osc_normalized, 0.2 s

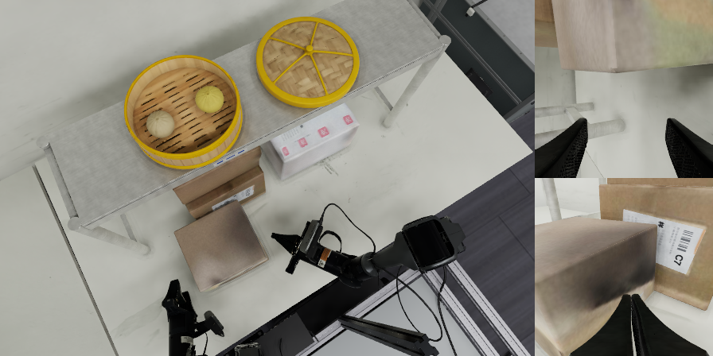R 234 80 100, 82 54 -17, 55 -83 4, 0. L 244 369 86, 83 -27 -48, -49 4 -87, 62. Camera 114 180 1099, 26 -16 -95, -52 -86 0

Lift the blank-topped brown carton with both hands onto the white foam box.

[0.000, 0.002, 0.001, 0.008, -0.009, 0.000, 1.00, -0.001, -0.004, -0.001, -0.007, 0.001, -0.003, -0.26]
